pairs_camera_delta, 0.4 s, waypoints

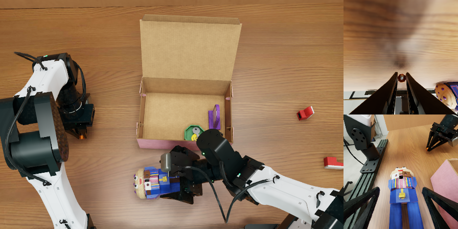R -18 163 804, -85 26 45, -3 -89 45, 84. L -260 58 913, 5 70 71, 100 -6 -1, 15. Camera 902, 0 -35 -94

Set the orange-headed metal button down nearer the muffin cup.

R: position x=+0 y=-3 z=-2 rotation rx=+0.6 ry=+0.0 rz=+0.3 grip=+1 | L: position x=-8 y=-7 z=+10 rotation rx=+3.1 ry=-1.3 rz=+1.2 grip=-15
